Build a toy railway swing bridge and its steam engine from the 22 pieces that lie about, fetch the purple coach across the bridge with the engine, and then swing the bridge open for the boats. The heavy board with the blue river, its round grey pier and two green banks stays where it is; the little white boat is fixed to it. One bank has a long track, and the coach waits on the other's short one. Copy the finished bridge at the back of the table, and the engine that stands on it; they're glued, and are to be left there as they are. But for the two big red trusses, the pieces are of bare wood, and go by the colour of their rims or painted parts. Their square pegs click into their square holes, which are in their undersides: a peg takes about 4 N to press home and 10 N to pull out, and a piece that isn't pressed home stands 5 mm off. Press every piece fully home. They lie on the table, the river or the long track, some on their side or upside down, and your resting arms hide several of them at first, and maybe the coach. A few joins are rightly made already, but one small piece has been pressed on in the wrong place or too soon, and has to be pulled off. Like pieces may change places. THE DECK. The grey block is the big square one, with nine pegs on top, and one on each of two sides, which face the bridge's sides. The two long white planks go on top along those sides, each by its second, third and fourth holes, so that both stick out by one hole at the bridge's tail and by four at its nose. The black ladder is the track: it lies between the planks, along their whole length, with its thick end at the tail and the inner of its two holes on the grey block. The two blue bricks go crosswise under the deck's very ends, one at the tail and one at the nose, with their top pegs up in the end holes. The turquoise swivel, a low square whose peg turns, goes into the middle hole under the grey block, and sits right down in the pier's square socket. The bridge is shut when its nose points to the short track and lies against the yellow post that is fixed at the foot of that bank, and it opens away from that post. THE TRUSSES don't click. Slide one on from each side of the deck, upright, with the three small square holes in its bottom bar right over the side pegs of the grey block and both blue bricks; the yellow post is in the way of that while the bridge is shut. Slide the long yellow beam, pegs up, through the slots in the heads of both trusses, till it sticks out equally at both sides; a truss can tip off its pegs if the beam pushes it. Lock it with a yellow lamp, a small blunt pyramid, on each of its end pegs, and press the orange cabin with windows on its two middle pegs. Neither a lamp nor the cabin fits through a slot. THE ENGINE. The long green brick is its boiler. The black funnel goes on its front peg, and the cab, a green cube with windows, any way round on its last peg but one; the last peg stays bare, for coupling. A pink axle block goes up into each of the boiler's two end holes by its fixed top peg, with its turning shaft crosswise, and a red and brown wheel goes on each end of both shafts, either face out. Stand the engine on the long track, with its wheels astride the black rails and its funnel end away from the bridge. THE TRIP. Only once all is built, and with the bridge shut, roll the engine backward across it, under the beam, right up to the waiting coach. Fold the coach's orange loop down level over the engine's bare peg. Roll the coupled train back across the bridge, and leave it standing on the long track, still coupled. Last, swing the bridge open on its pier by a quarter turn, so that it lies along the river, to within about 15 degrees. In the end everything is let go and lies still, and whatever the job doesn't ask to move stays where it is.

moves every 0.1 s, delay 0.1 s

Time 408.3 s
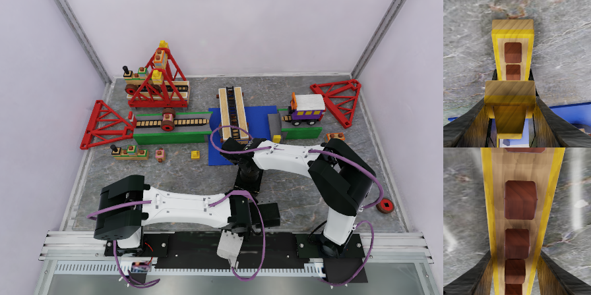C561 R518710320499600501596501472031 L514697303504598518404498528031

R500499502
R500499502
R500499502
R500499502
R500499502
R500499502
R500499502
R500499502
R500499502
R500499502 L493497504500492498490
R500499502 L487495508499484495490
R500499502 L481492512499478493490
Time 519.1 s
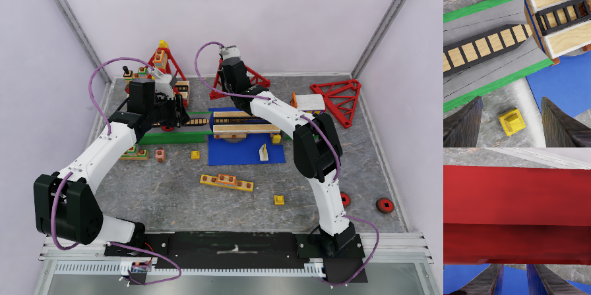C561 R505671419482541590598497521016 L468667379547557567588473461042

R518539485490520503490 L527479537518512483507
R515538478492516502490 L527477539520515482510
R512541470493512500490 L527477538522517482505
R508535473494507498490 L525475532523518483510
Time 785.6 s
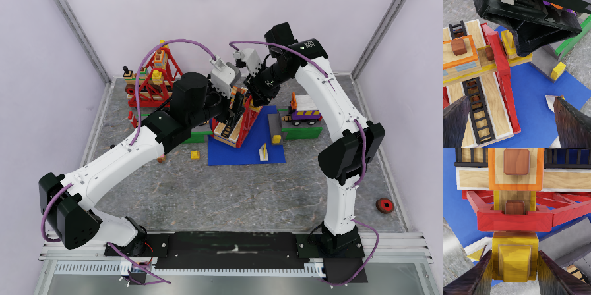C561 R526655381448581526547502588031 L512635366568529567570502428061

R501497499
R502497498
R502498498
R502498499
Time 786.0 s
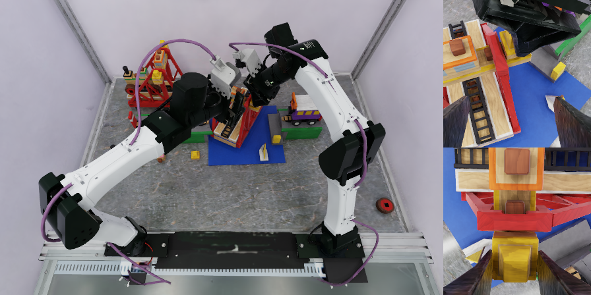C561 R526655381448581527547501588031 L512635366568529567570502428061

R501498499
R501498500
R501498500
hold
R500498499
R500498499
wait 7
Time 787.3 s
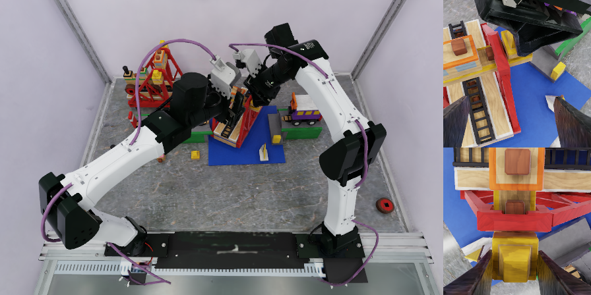C561 R526655381448581527547500588031 L512635366568529567570502428061

hold
R500501500
R500504500
R501510499498500499490
R502515497497500498490
R502517498496500498490
R503520497495500497490
R503522496493500496490
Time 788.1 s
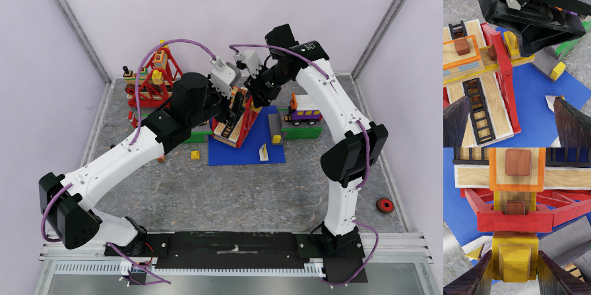C561 R527655380449581527547500588031 L512635366568529567570502428061

R504525495492500496490
R505527494491501495490
R505530493490501494490
R506531493490501494490
R505530493490500495490
R505530493490500495490
R505529493490500495490
R505529493490500495490
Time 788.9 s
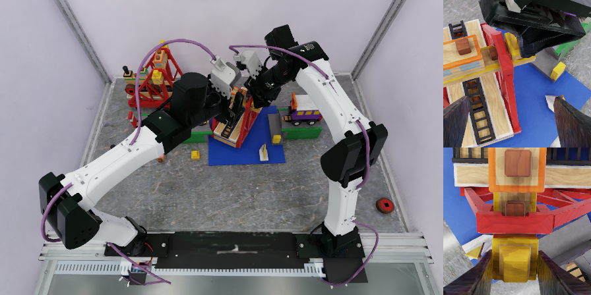C561 R527656380449582527547500588031 L512635366568529567570502428061

R505529493490500495490
R504527493491500495490
R504526494491500496490
R504526494491500496490
R504525494491500496490
R504523494492500496490
R503522495492500496490
R503520495493500497490
R503518496494500497490
R502516496494500497490
R502514497495500498490
R502513497495500498490
R502511497496500498490
R501509498497500498490
R501507498497500499490
R501506499
R500504499498500499490
R501502500499500500490
R500500500
R500499501500500500490
R500497501
R500497501
R500497501
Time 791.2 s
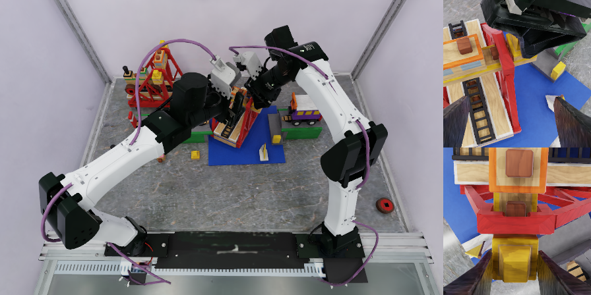C561 R527656380450583526547500588031 L512636366568529567570502428061

R499497502
R498497502
R498497503
R498497503
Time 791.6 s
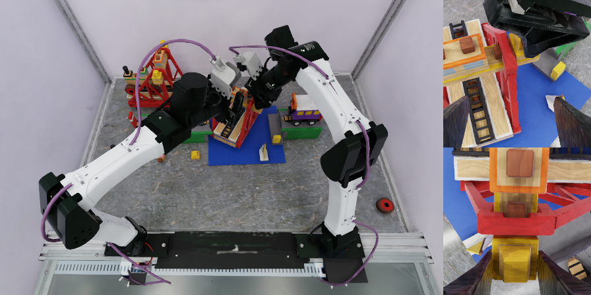C561 R528656379451583526547501588031 L512636366568529567570502428061

R497498504
R497498503502499502490
R497498503502499502490
R497498503
R497498503
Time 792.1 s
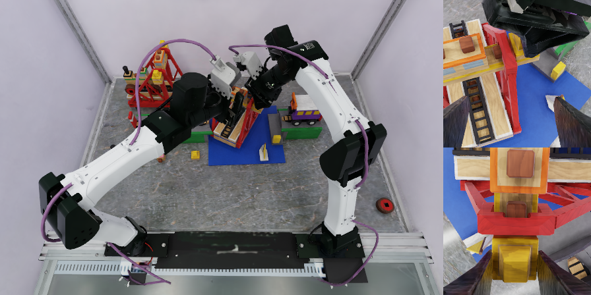C561 R528656380451583526547501588031 L512636366568529567570502428061

R498498503
R498498503
R498498502
R498498502
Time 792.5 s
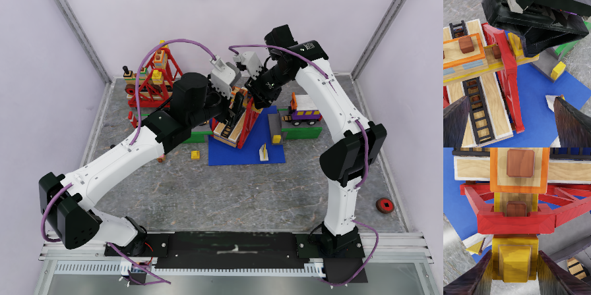C561 R528656380451583526547501588031 L512636366568529567570502428061

R498498502
R499498501
R499498500
R499498500
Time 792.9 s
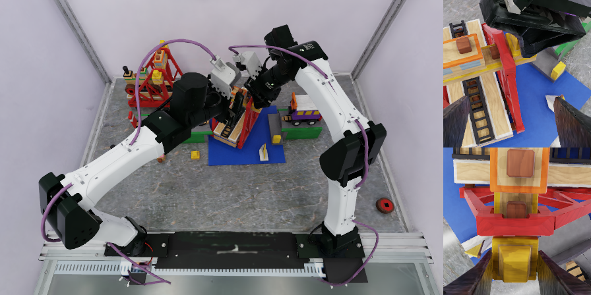C561 R527656380450583526547500589031 L512636366568529567570502428061

R500498500
R501498500
R501498499
R500498499
R500498499
R501498499
R501498500 L492513498497495500500
R501498500 L484526497493489501500
R501498499 L480532496492488501500
R501498499 L475538494491485501495
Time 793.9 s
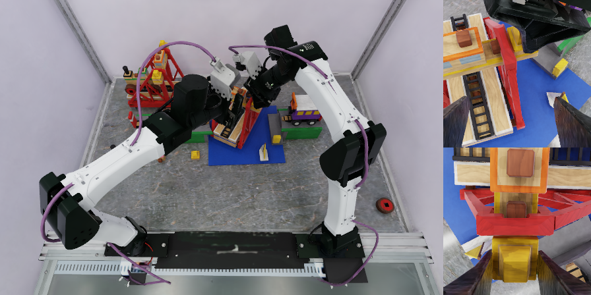C561 R527656380449582526546501589031 L510639366566532568572500431061

R500498499 L471536493492483500495
R500498499 L472531493494483499500
L472531494495482499493
R501498500 L471531496495481499493
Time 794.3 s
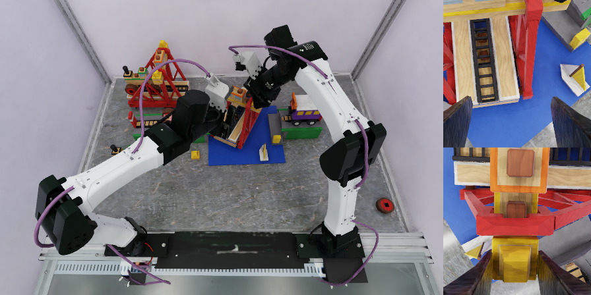C561 R527656380449582526546501589031 L503652364554541573581497441056

R501498500 L473530497496482499495
R501498500 L471532497497481499493
L471532496498481498493
L471531496498481498495
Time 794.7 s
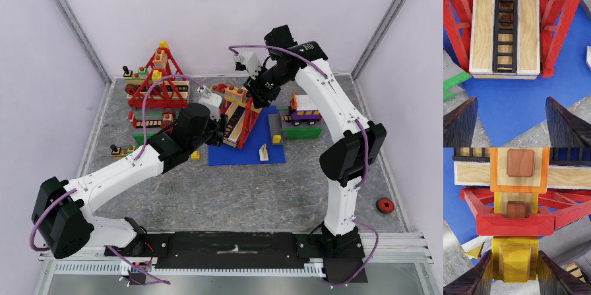C561 R527656380449582526546501589031 L496663362541547578589496455047

L471531496499480498500
L471531497500480498500
L471531497500481499500
L470532497501480499500
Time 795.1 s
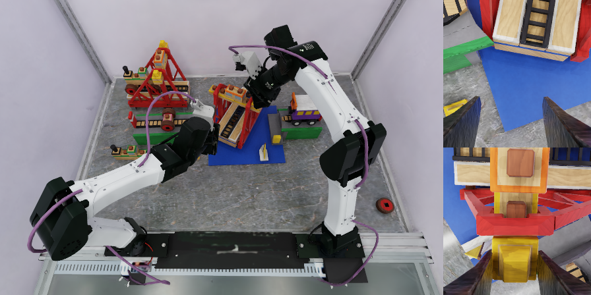C561 R527656380449582526546501589031 L488674360527552581595497470044

L470531497502480499500
L471531497502481500500
L477524498502485500500
L480521499502487500500
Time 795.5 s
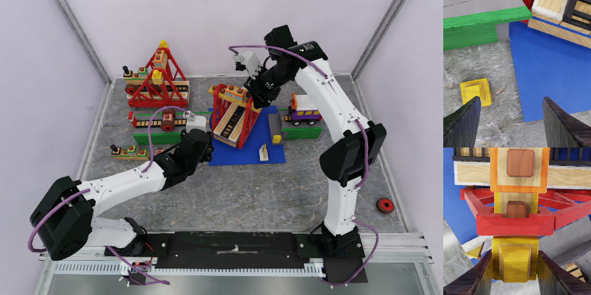C561 R527656380449582526546501589031 L481683358514552584599498485044

L482521499503488501500
L482523497502489501500
L482523497501490502500
L484519497501491502500
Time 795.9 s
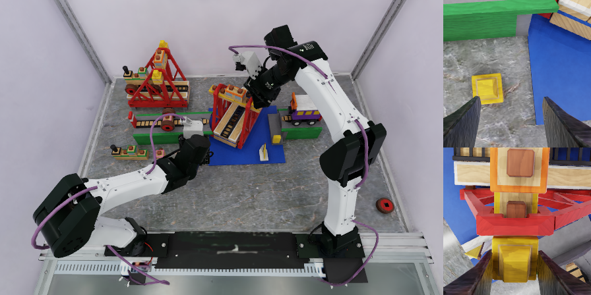C561 R527656380449582526546501589031 L478688358507551586600498493044

L485515498502492501500
L485515497501493501500
L485516496501493502500
L486516497501493502500
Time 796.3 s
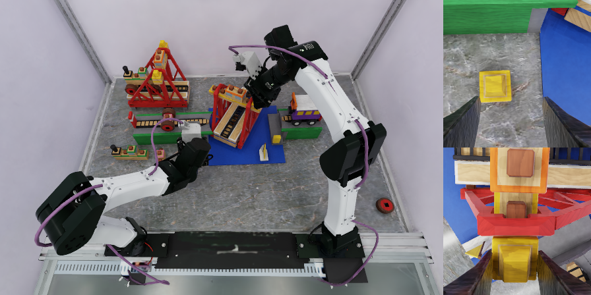C561 R527656380449582526546501589031 L476691358503551586600498498044

L486515497500494502500
L487513496500495502500
L489510496500496502500
L489509497500496502500
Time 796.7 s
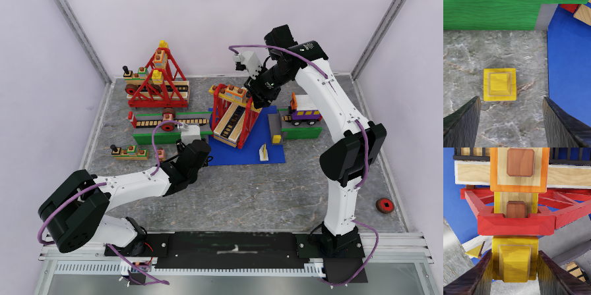C561 R527656380449582526546501589031 L475693358500550586600498501044

L489509497500496502500
L489509497500497502500
L490509496500497502500
L491508497500497502500
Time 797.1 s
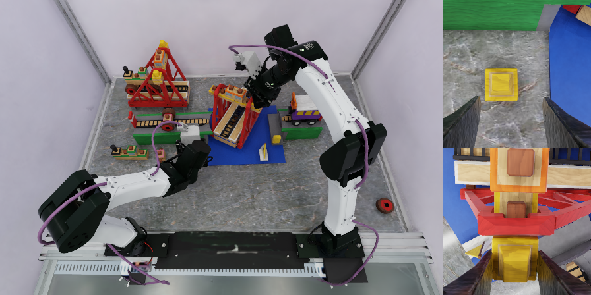C561 R527656380449582526546501589031 L474693357499550586600498502044

L494504498
L497501500
hold
hold
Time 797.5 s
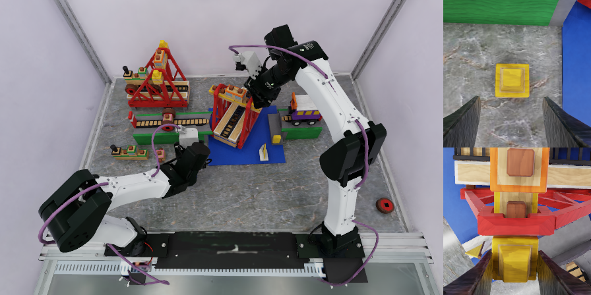C561 R527656380449582526546501589031 L472695357496550586600500504044

hold
hold
L500507505
L499512509
L499516512
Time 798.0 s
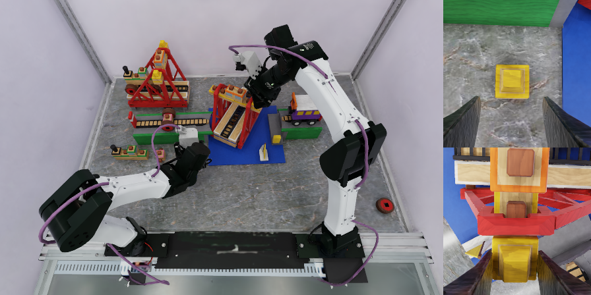C561 R527656380449582526546501589031 L472695357496550587600500505044

L499513510
L501508510
L504505509500503500500
L503507509500503500500
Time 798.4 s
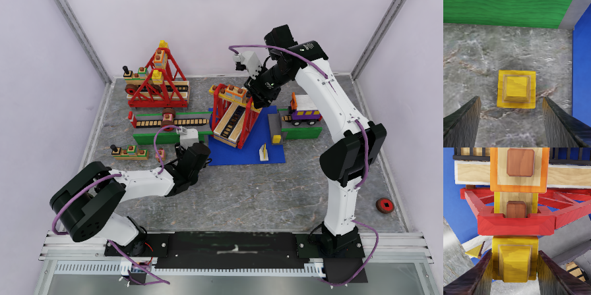C561 R527656380450582526546501589031 L471700360494550587600500507044

L502508508499503500500
L503508508499503500500
L503507508499503499500
L503506506499504500500
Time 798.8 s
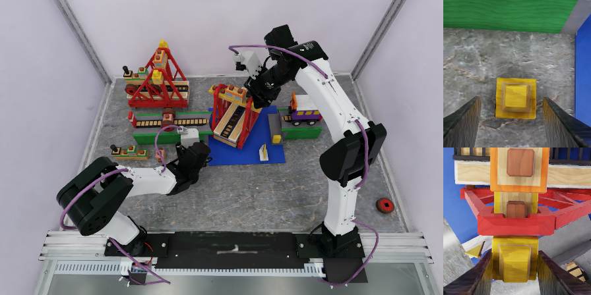C561 R527656380450582526546501589031 L471702361494549587600501507044

L503504505499504500500
L503501503499504500500
L503501502499503500500
L502502502499503500500
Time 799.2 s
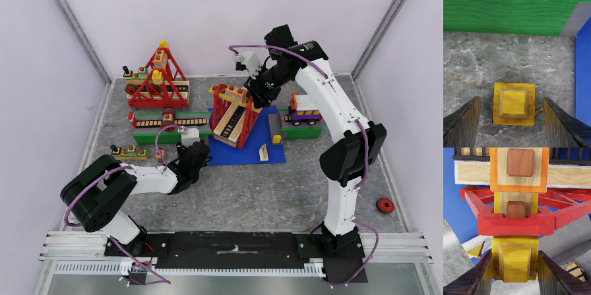C561 R527656380450582526546501589031 L471703362494549587600500506044

L502502502499503500500
L501502501
hold
hold
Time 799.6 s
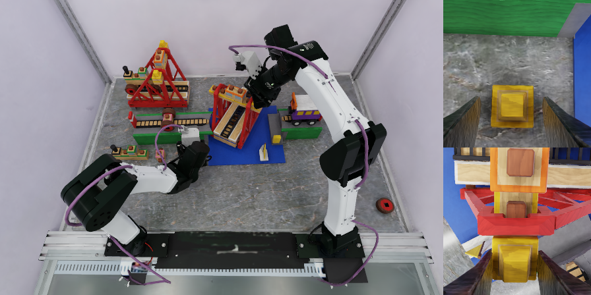C561 R527656380450582526546501589031 L472703363496550587600500504044

hold
hold
hold
L500499500500499500463
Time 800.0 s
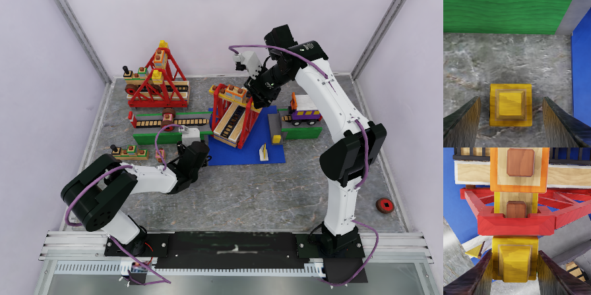C561 R527656380450582526546501589031 L472704363497550586600501503044

L500499500500499500463
L500499501500499500475
L500499500500499500478
L500499500500499500478
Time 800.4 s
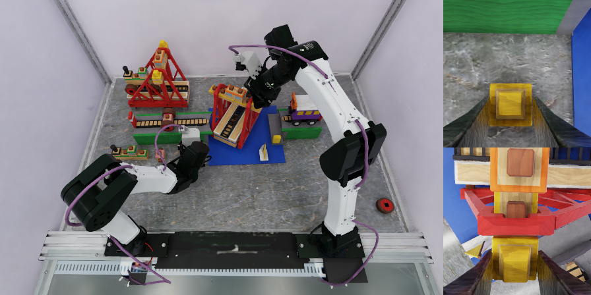C561 R527656380450582526546501589031 L472704363497550586600501503030

L500499500500499500478
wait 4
L500499501500500500514
L500499501500500500514
L500499501500500500513
L501498501
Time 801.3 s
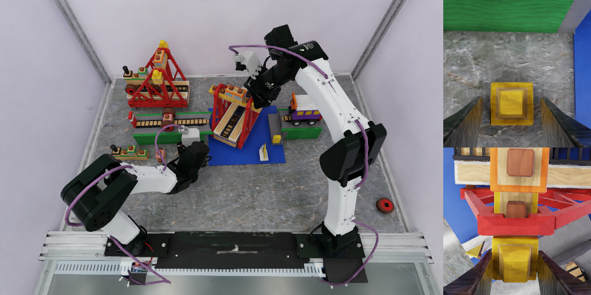C561 R527656380450582526546501589031 L472704362496551586600501504042

L501498502
L501497502
L501497502
L502497502
L502497502
L502489496
L503480490
L503472484
L503467480
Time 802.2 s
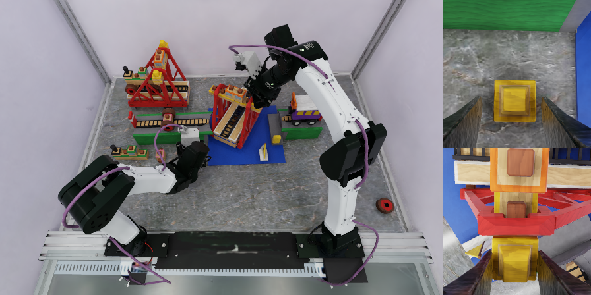C561 R527656380450582526546501589031 L471702361496551586600501504042

L502478484
L497493488
L495504492497499503500
L496507493497500503500
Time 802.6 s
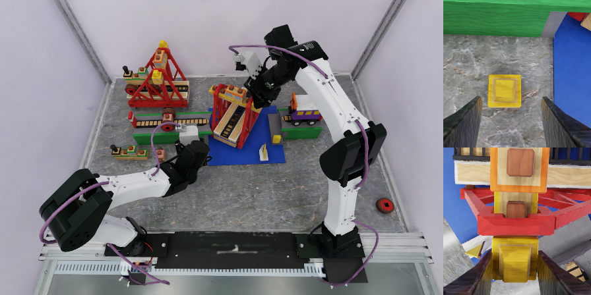C561 R527656380450582526546501589031 L473693359498548588600498504042

L498504495
L498503496
L499503496
L500502497
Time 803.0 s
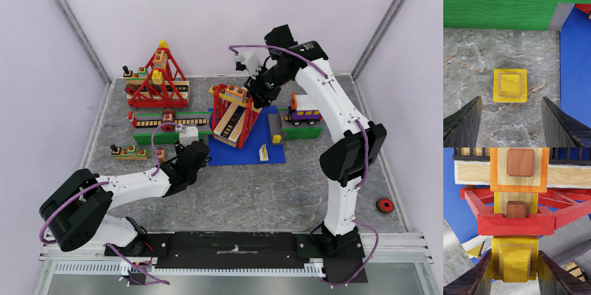C561 R527656380450582526546501589031 L472694358497550587600500504042

L500501498
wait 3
R500501500
hold
R500502500
R500503499
R500503499
R500503499
R500504500
R500504500
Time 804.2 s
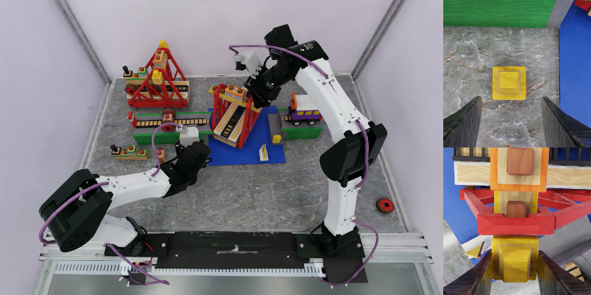C561 R527655380449582526546500589031 L473694357497550587600500504042

R500503499 L499501499
R500503499
R500503499
R501503499
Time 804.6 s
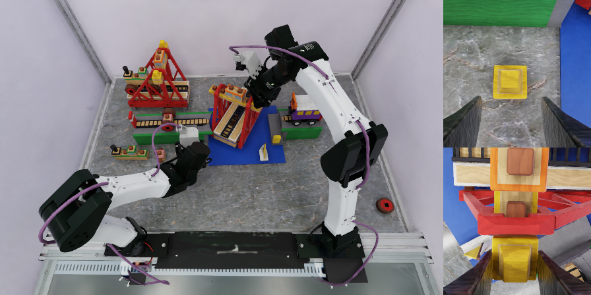C561 R527656380449582527546500589031 L472694357497550587600500504042

R501503499
R501503499
R500502499
R500502499
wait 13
L500499500
L499498500
L499498500
hold
hold
hold
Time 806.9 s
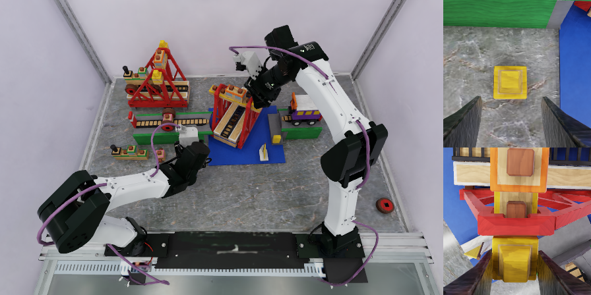C561 R527656380449582527546500589031 L472694357497550587600500504042

hold
hold
hold
L500507505500499500500
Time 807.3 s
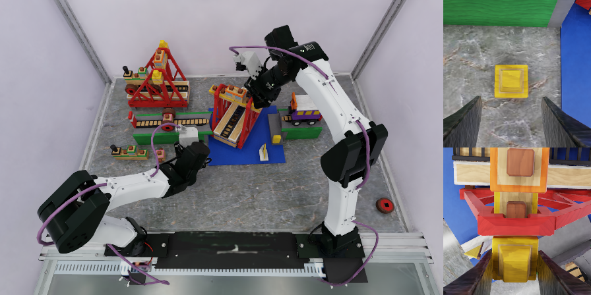C561 R527656380449582527546500589031 L472694357497550587600500504042

L500512509
L500516512
L499515512
L500512512
L502510511
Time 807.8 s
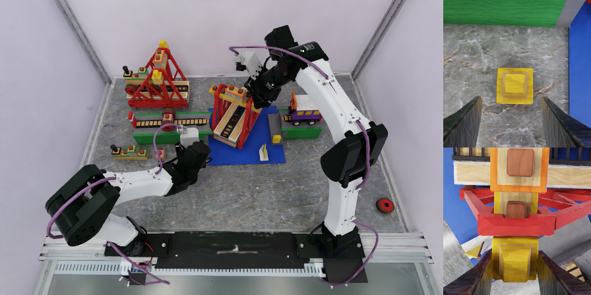C561 R527656380449582526546500589031 L471698359495551586600501505042

L503510510
L503511509
L503511508
L503511509
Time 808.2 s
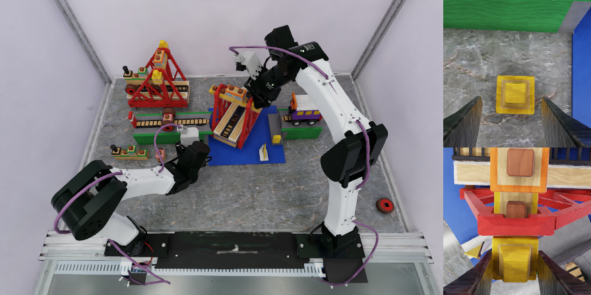C561 R527656380449582526546500589031 L471700361494550586600501506042

L502510508
L502508506
L502505505
L503504504
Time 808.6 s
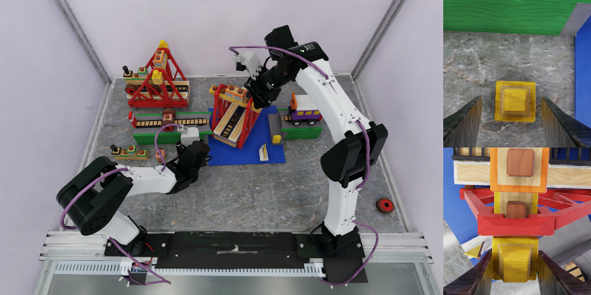C561 R527656380449582526546500589031 L471702362494550586600501506042

L502504503
L502505503
L501505502
L501503501
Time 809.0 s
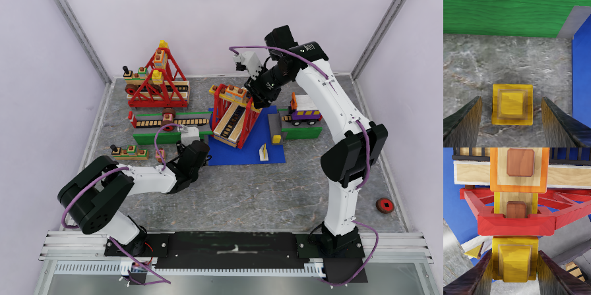C561 R527656380449582526546500589031 L472702363495550587600500505042

hold
hold
hold
hold
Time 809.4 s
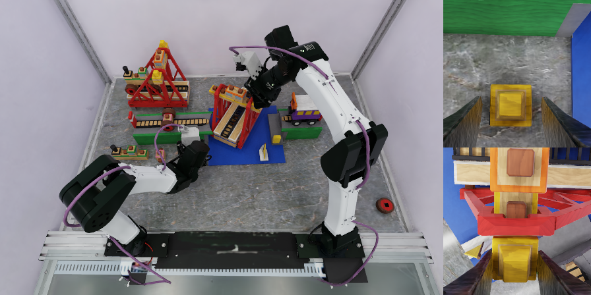C561 R527656380449582526546500589031 L472703363496550586600500504042

hold
L500500500500500501464
L500500500500500501464
L500500500500500501475
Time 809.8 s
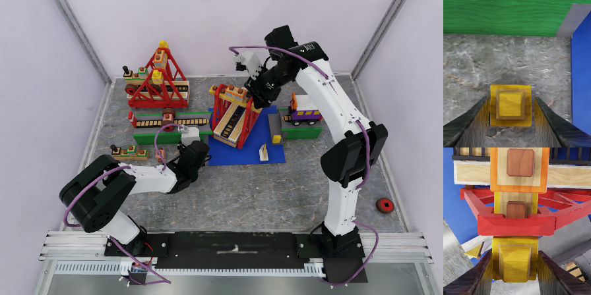C561 R527656380449582526546500589031 L472703363496550586600500504025

L500500500500500500489
L500500500500500500489
L500500500500500500489
hold
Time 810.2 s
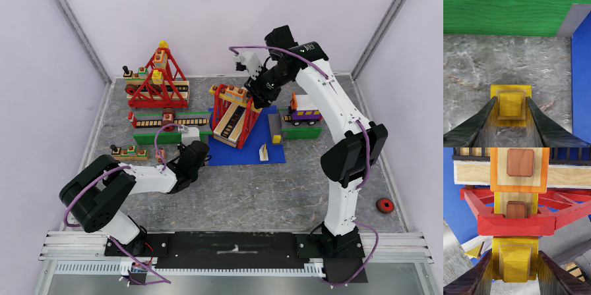C561 R527656380449582526546500589031 L472703363496550586600500504019

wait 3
L500483500
L500466501
L503443507499503500490
L508423515500505499490
L511417520499507499490
L509425517496509501490
